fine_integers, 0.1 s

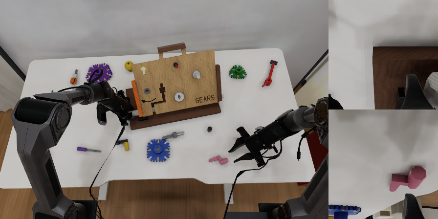R 204 -213 52, -27 60 -76, -92 -40 1, 30. L 372 181 43, 6 -28 -96, 98 20 0, 37. Camera 14 -10 873, 41 6 -91, 2 -100 -6
20406,-21345,5204,-21998,14561,8334,2956,37224,18117,4306,18388,22485,-2693,3708

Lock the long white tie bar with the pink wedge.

19895,-20051,3766,-22134,14627,8031,2940,37224,18117,4306,18409,22491,-2698,3796
